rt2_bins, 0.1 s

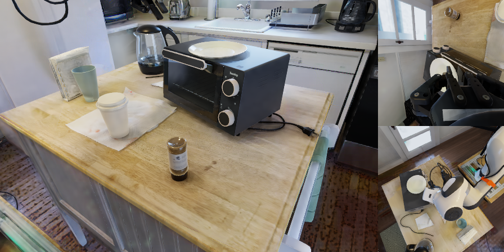R 565 -120 325, -8 -67 -74, 1 74 -67, 22. Camera 14 -558 405, 70 46 -54, 53 -85 -4

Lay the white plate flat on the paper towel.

0 141 128 117 117 127 129 191
